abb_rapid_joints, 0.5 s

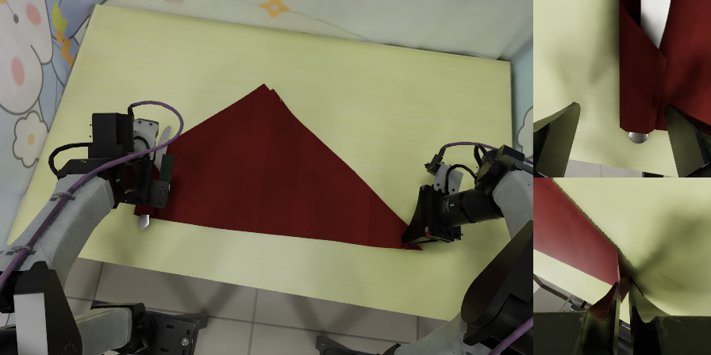R joints -20 115 71 -60 -24 -25, 267 -259 16, -6 45 -89, 3 -89 -45, 9. L joints 11 84 43 -29 -5 11, 257 294 29, 31 15 -94, 4 -99 -14, 87. Camera 88 -3 802, 30 6 -95, 18 -98 0
T_ROB_R: MoveAbsJ [-19.9,114.7,71.2,-59.6,-23.7,-25.2], vmax, fine, tool0;
T_ROB_R: g_MoveTo 8.7;
T_ROB_L: MoveAbsJ [11.4,84.4,43.1,-29.1,-4.8,11.3], vmax, fine, tool0;
T_ROB_L: g_MoveTo 87.0;

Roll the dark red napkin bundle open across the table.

T_ROB_R: MoveAbsJ [-20.3,114.5,71.2,-58.6,-23.2,-25.4], vmax, fine, tool0;
T_ROB_R: g_MoveTo 0.0;
T_ROB_L: MoveAbsJ [15.1,85.0,42.2,-26.8,-5.0,14.8], vmax, fine, tool0;
